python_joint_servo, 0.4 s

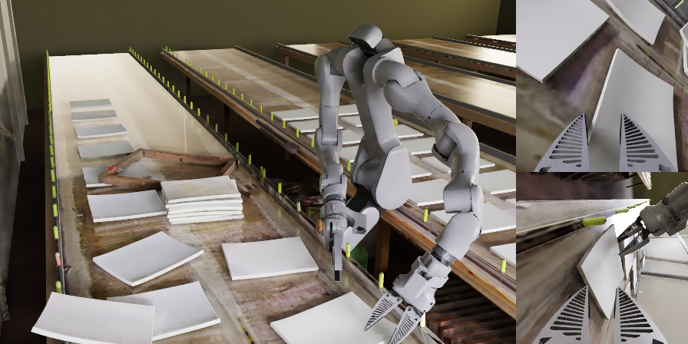R joints -60 14 -67 -71 -86 -2 24, 325 475 75, 36 82 -43, 18 39 90, 45. L joints 92 66 -31 -49 -55 56 -41, 339 725 35, 56 -8 -82, 47 -79 40, 60. Camera 998 1694 875, -32 -88 -34, -94 34 0
right.servo_j([-1.055, 0.246, -1.169, -1.244, -1.503, -0.033, 0.416])
right.gripper.move(0.045)
left.servo_j([1.602, 1.153, -0.536, -0.857, -0.966, 0.977, -0.710])
left.gripper.move(0.060)

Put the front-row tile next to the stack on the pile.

right.servo_j([-0.982, 0.351, -1.241, -0.965, -1.436, -0.090, 0.250])
right.gripper.move(0.046)
